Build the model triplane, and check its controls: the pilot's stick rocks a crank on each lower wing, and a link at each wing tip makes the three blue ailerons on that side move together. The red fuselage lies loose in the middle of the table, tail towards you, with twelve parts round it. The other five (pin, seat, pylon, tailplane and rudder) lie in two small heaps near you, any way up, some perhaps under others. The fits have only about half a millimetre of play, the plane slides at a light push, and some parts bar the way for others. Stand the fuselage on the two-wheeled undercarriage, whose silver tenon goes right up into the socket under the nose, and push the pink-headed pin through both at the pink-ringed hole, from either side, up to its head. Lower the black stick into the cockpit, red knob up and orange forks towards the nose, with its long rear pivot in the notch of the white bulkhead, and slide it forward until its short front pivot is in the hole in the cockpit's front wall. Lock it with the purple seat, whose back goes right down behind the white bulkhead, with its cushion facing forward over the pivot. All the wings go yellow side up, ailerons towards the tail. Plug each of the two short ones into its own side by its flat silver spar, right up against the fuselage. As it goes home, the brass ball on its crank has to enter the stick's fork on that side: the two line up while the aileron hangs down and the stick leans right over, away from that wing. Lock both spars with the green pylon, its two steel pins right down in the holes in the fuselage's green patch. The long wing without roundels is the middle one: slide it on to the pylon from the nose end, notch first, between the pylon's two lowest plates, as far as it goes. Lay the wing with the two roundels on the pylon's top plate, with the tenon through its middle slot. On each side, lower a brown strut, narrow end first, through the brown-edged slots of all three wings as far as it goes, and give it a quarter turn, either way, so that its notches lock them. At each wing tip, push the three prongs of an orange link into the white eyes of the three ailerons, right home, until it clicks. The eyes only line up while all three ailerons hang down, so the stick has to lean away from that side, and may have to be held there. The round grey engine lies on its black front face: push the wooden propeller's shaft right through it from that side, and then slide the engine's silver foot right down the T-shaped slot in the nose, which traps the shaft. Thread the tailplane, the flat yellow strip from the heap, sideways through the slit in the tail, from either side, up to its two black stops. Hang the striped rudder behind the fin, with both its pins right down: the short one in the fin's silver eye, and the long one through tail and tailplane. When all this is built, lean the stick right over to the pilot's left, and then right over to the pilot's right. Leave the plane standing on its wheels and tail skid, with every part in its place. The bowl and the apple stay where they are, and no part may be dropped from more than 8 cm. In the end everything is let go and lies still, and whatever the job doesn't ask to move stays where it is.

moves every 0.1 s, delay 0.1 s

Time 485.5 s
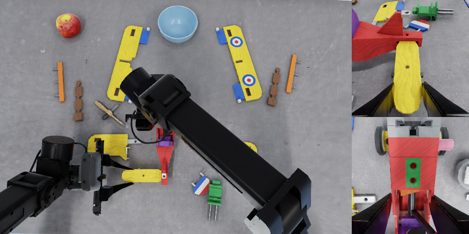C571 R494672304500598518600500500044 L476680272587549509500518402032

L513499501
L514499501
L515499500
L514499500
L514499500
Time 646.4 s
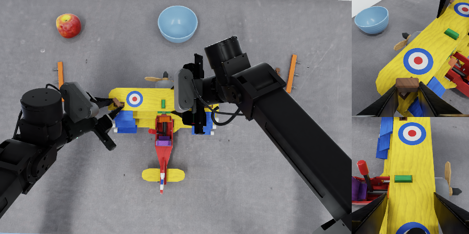C571 R499655313435575515501482598054 L468653310561556556560514421023

L501500499501516504490
L501500498500516504490
L501500498500517503490
L501500498500517503490
L501500498501517503490
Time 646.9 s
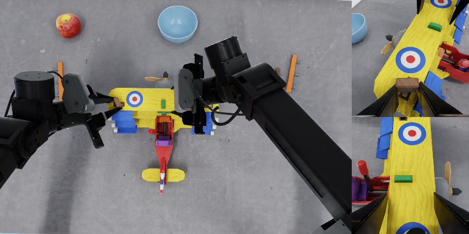C571 R499655313435575515501482598054 L468653310571559539537516408023

L500500498501517504490
L500500498501517504490
L500500498500517503490
L500500497500517503490
L501500497501517503490
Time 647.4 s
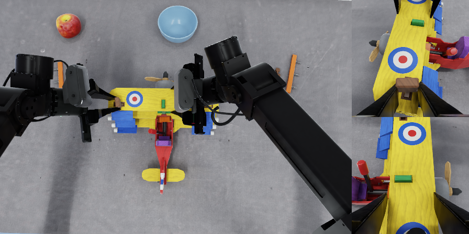C571 R499655313435575515501482598054 L468653310575563519511517402023

L501500497501516503490
L501500498501511502490
L500500498500505501490
hold
hold
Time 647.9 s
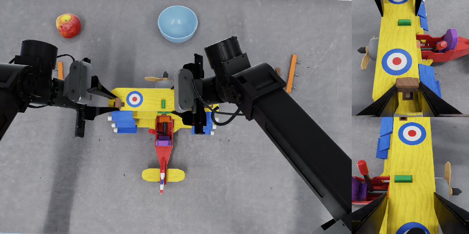C571 R499655313435575515501482598054 L468653310576565509496518402023

hold
hold
R500499500500500500514
R499499500501500500514
R498498499500499501510
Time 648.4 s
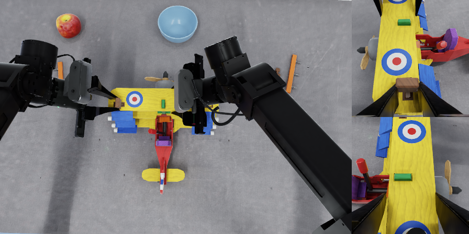C571 R500657313438577515501482598066 L468653310576565509496518402023

R496493499501499503500
R501487498501499503500
R507481497501499503500
R515473496502496501500
R519469497504494499500
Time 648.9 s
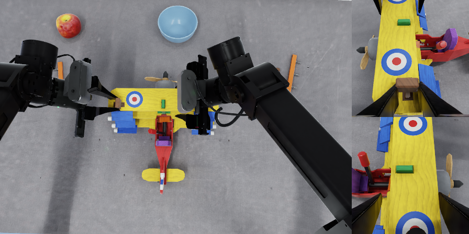C571 R504654313438577515500482598067 L468653310576565509496518402023

R526472498507489492500
R532476499509484487500
R539486501511481482472
R542496501511479479472
R544504503512478478484
